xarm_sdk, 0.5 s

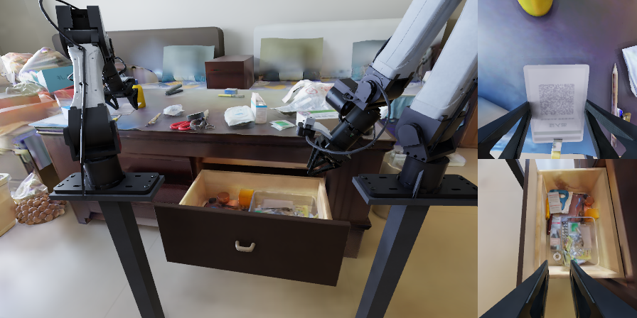R 144 -145 494, 7 56 -82, 99 -13 0, 33. L 517 521 564, 34 -4 -94, 0 -100 4, 77. Camera -408 1 801, 89 7 -45, 6 -100 -3
right.set_servo_cartesian([143.7, -145.4, 494.2, -179.7, -34.6, 82.4])
right.set_gripper_position(283)
left.set_servo_cartesian([517.2, 521.4, 564.3, 177.8, -19.8, 0.6])
left.set_gripper_position(669)

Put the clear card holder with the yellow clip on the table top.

right.set_servo_cartesian([143.6, -145.2, 494.2, -179.7, -34.6, 82.4])
right.set_gripper_position(289)
left.set_servo_cartesian([523.0, 533.0, 537.2, 179.2, -20.0, 0.0])
left.set_gripper_position(570)
